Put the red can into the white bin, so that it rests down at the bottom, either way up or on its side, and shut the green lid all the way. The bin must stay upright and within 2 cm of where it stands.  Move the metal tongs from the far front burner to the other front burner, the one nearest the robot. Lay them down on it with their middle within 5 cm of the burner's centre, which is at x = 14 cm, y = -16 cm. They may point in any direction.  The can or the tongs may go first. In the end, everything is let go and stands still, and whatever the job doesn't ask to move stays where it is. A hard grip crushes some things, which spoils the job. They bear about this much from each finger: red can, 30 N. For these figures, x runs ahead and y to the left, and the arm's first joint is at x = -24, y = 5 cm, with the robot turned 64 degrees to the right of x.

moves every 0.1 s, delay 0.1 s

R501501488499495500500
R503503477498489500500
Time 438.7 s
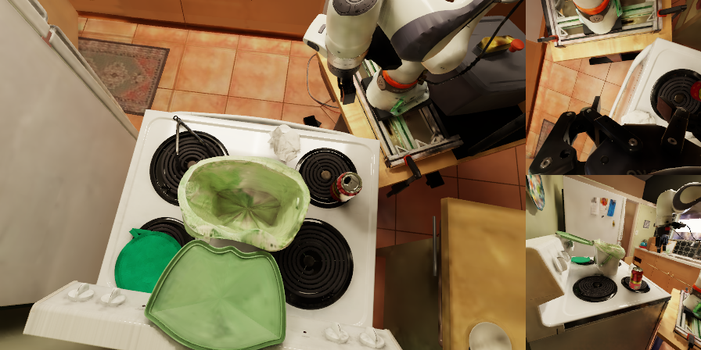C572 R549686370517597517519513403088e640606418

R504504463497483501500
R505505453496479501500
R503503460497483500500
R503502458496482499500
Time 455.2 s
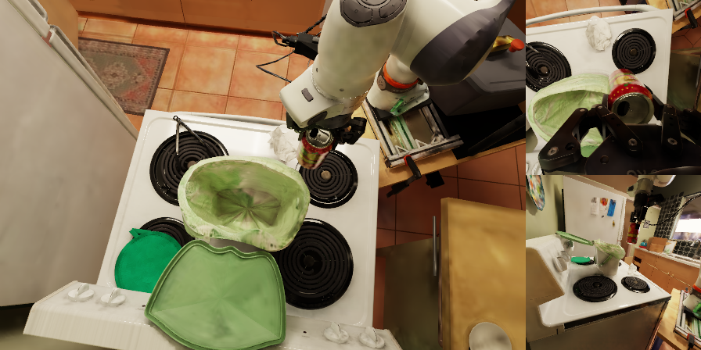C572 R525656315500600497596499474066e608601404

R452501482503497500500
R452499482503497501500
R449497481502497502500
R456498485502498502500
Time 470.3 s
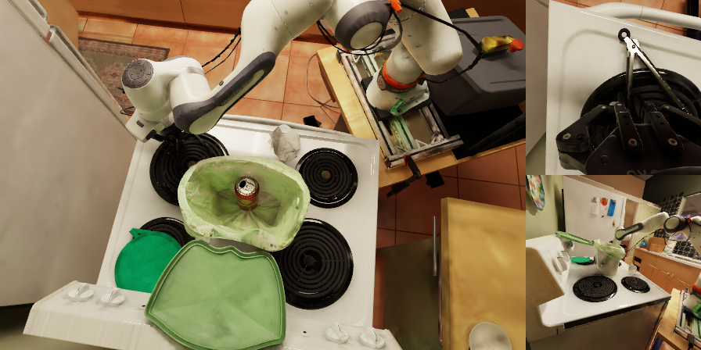C572 R433735349500600500600500508018e543639391

R500499499500500500486
R500499499500500500493
R500499499500500500493
R500499499500500500493
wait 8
R501487500
R502475501
R520464504500501499493
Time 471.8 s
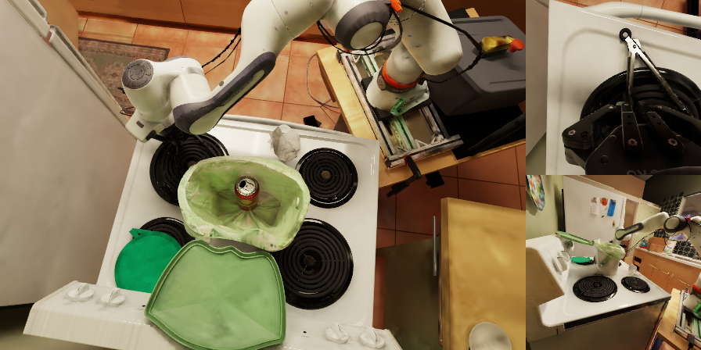C572 R433735349499600500600501507006e544638391

R539457507500503499493
R553461510500503498493
R563468512500504498493
R566476513500504498493
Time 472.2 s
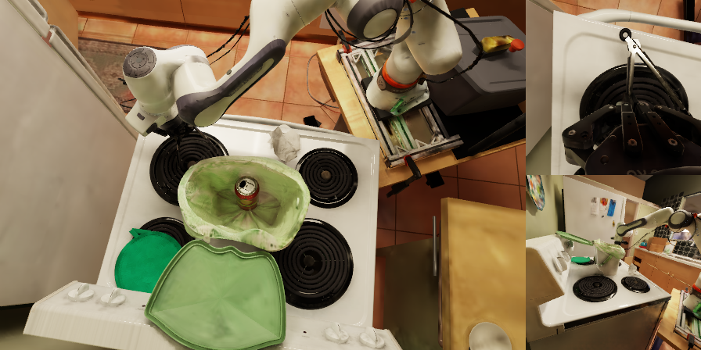C572 R439724349499600500600501505006e549631392

R552486511499503499493
R550489510499503499493
R550489510498504500493
R554487510498505500493
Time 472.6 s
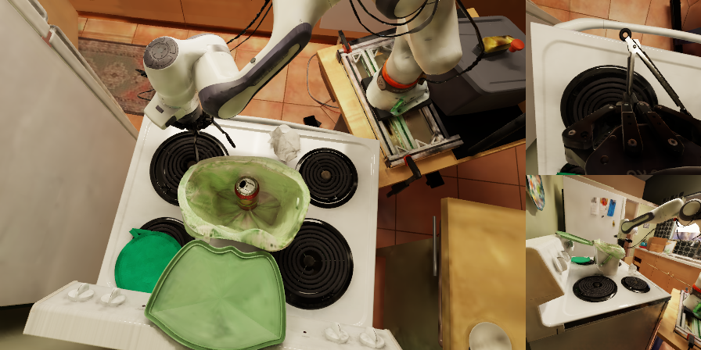C572 R452719351500600502600500503006e559620395

R544488508498504500493
R546487507498505501493
R548488506497507501493
R554488506497508501493
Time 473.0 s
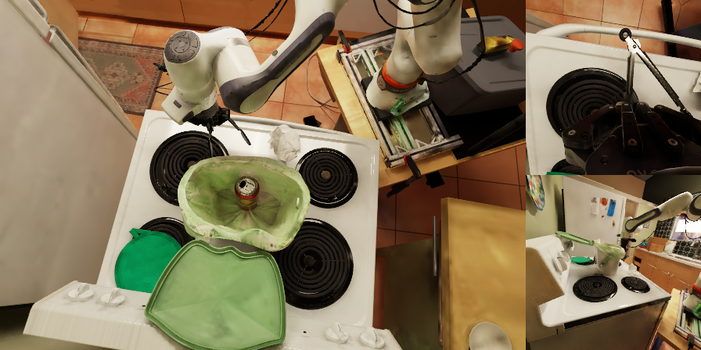C572 R463715353501600503600499500006e568613397

R544491506497507501493
R546491505497508501493
R548492503497510501493
R553493501498512501493
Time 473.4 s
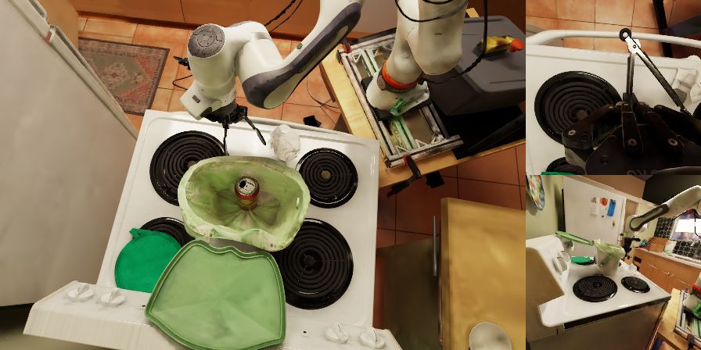C572 R475713354501600502600499493006e578608398

R542494501498509501493
R544494499498511501493
R547495498497513501493
R552496497497515501493
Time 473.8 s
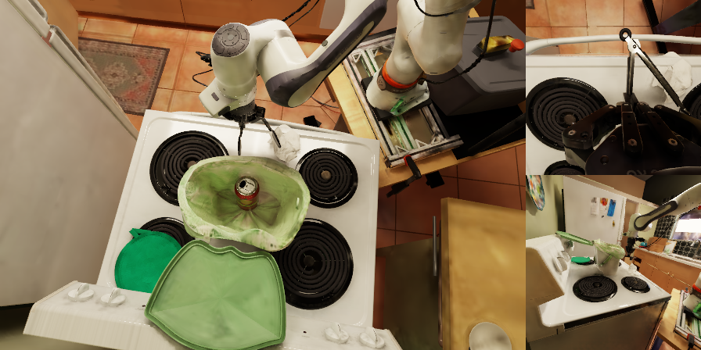C572 R486711354501600503599499484006e588604400

R542497497497511502493
R543497497497512502493
R545498496497515502493
R551499494497517502493
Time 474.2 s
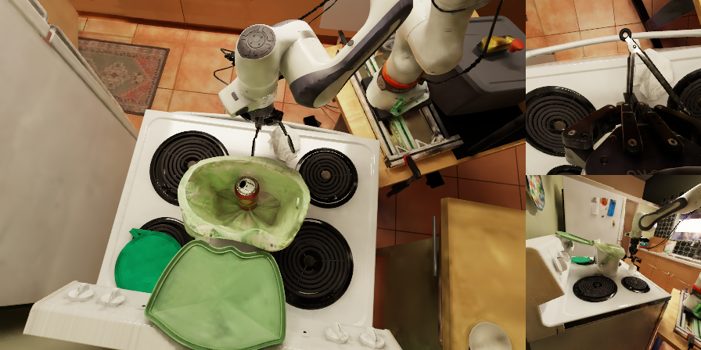C572 R498711352501600503596499472006e597602401

R540499495497513502493
R541500493497514502493
R542502490497517501493
R541504488497517501493
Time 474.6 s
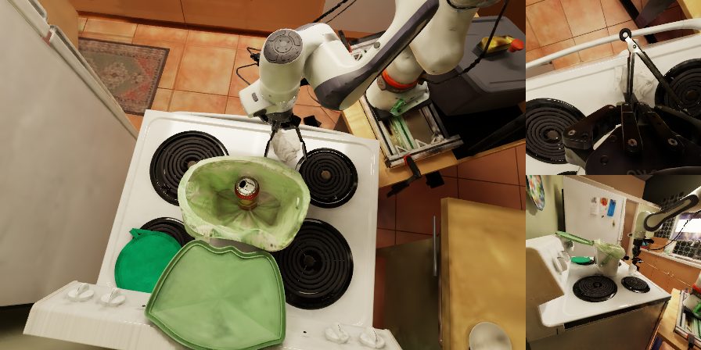C572 R509712350501600503591500459006e606601403

R542507483497519501493
R542509480497521502493
R536508482497518502493
R534511479497519502493
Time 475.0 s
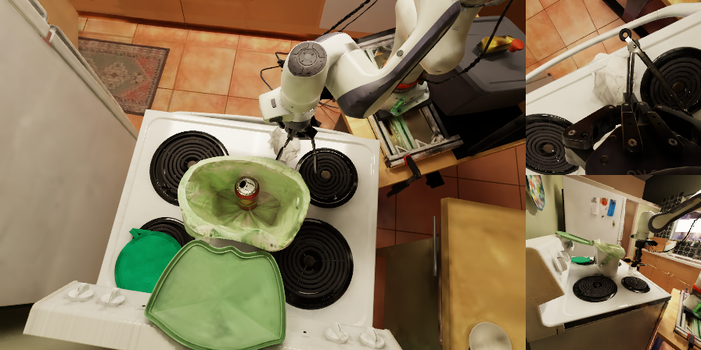C572 R521714345501600503582501443006e612601403

R533513476497521501493
R527511479497519501493
R527514477497519501493
R526516476497520501493
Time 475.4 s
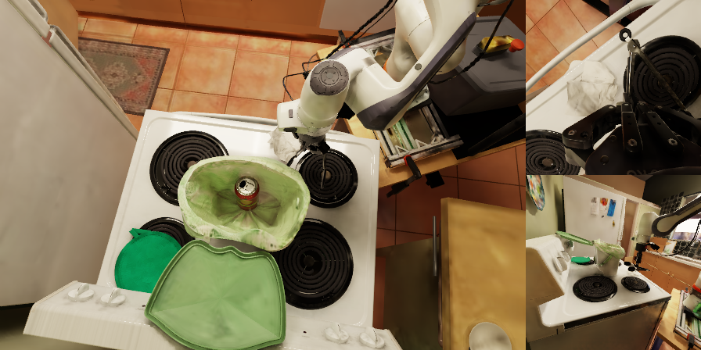C572 R530718338500600503571502429006e615601403

R524516478497518500493
R520521482497514500493
R514523486497510500493
R509524490497508499493
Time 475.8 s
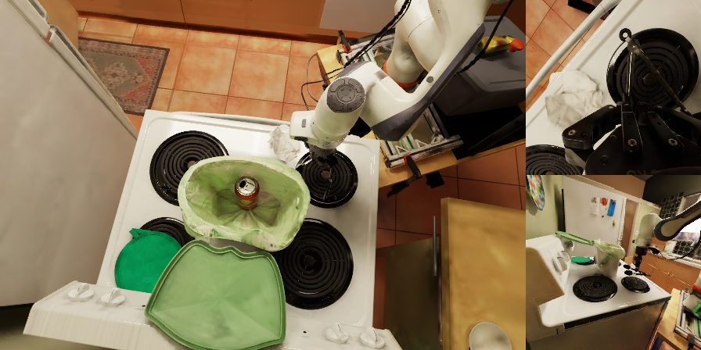C572 R536723332499600503559503419006e616601401

R507522492497507499493
R504515495497505499493
R502513497498503499493
R501511498498502500493
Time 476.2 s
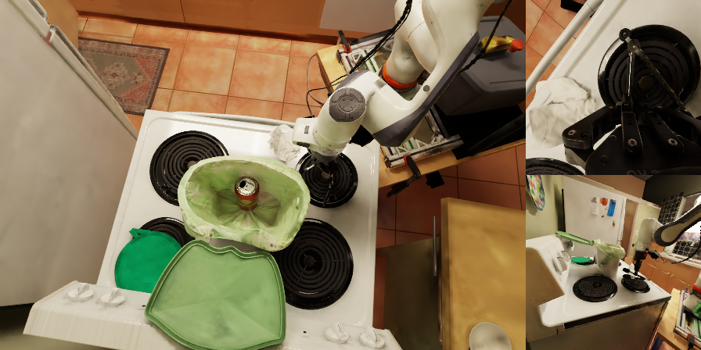C572 R538728330500600502555501416006e612601400

R500511498
R500512499
R500512500
R499512501
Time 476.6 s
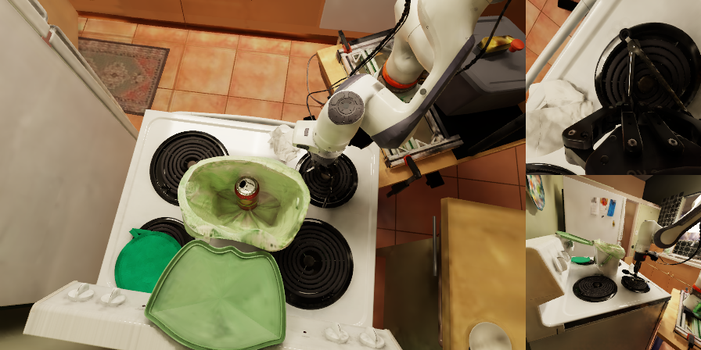C572 R539731329500600501554500416006e610601399

R498509502
R498507502
R498504502
R498504502
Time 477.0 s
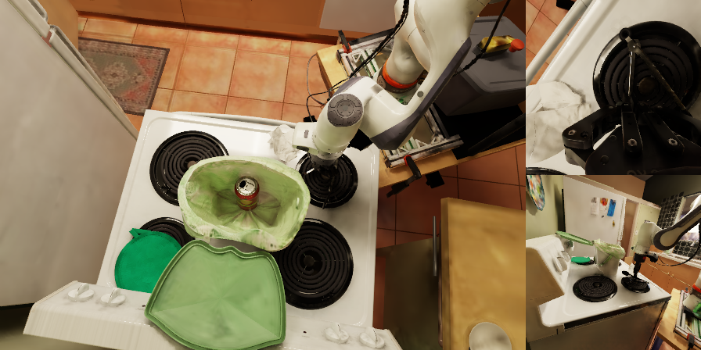C572 R539733329500600500554500416006e609601398

R498504503
R498504503
R498503503
R499503503
R499502503
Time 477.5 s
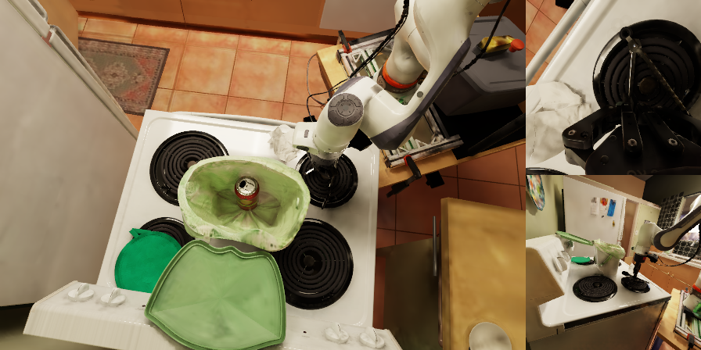C572 R539734329500600500554500416006e609601398

R499501502
hold
hold
hold
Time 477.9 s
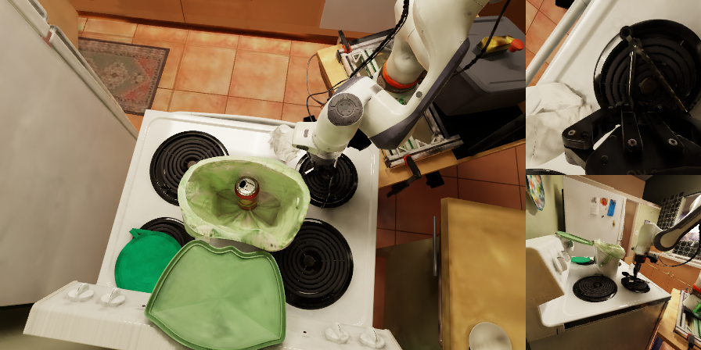C572 R538734330500600500553500415007e609601398

R499500501500500500539
R500500501500500500539
R500500500500500500537
R500499499500500500529
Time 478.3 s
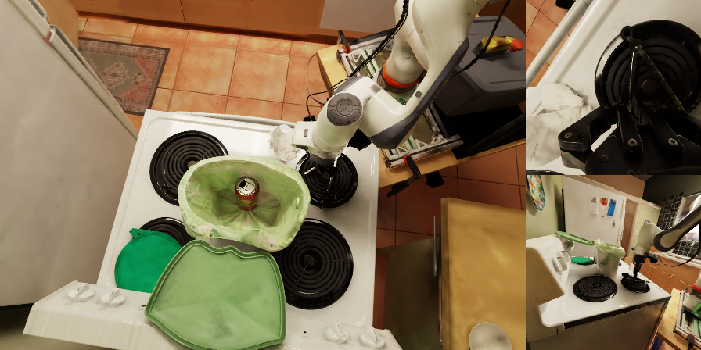C572 R538734330500600500553500415021e609601398

R500498498500500500520
R500498498500500500511
R500498498
R500498498
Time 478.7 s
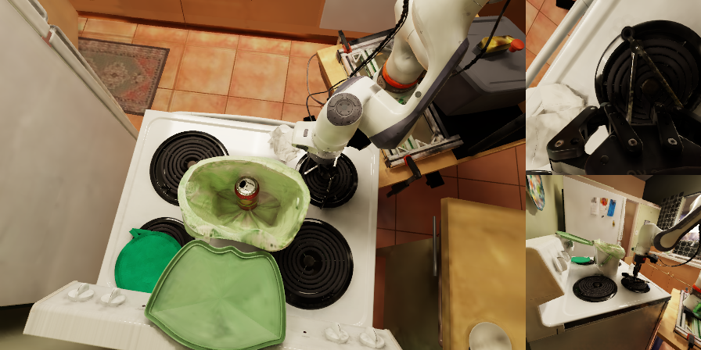C572 R538735330500600500553500415046e608601398

R500498498
R500498498
R500498498
hold
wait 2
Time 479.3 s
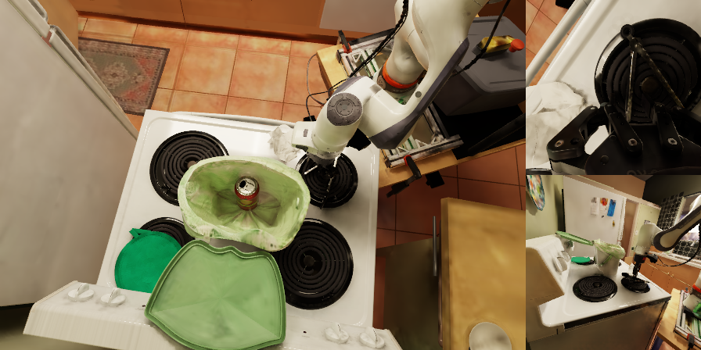C572 R538734330500600500553500415046e609601398

R502488500
R502475500
R505458488502500504500
R508444477503500508500
R514440463506499513500
R518442454508499517500
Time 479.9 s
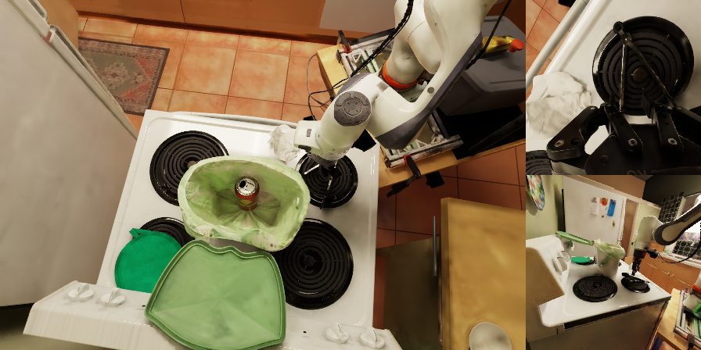C572 R538724325495600501553504415046e614601399

R519446449509499519500
R517450447509499520500
R511455447510497520500
R505459446510496520500
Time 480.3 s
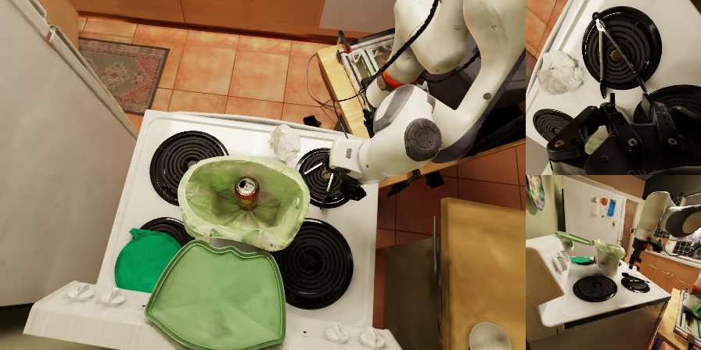C572 R544707309474596509552523418046e620602398

R499468448509494519500
R495475449509493516500
R494486461506495510500
R493489461506494510500
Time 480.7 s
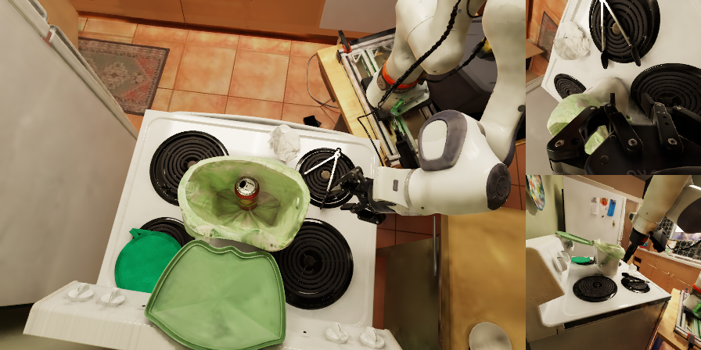C572 R545695295449585516550543425046e615602393

R492490460508492511500
R492490456509490514500
R495493453509489514500
R496497453509488513500
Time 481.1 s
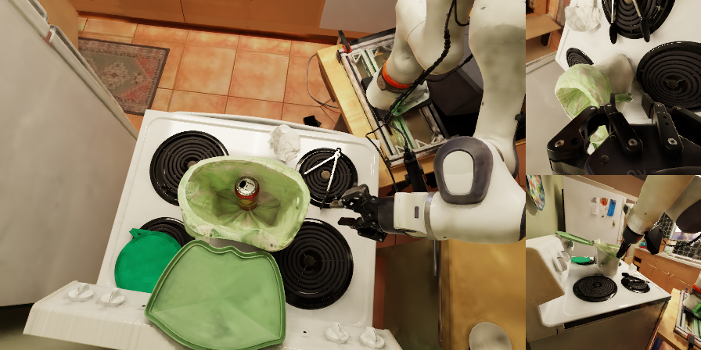C572 R541688285433572517546558433046e601604387

R496500455510487513500
R495502457511487514500
R494501459512487515500
R493501460512487515500
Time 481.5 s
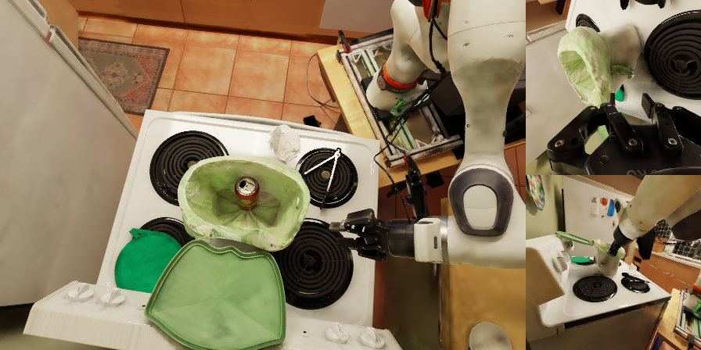C572 R538685272418556512541572444046e589610378

R493500460513486516500
R492499461514486516500
R492498461515486517500
R489498460515486517500
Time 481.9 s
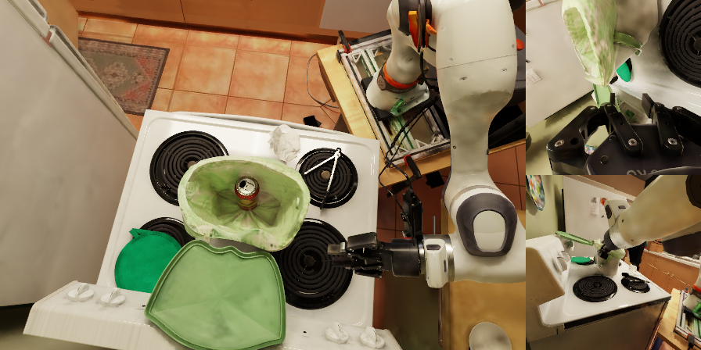C572 R535682260407538503532583455046e585615370

R486498459515486517500
R481499462514488515500
R479501467512490513500
R480503472511492510500
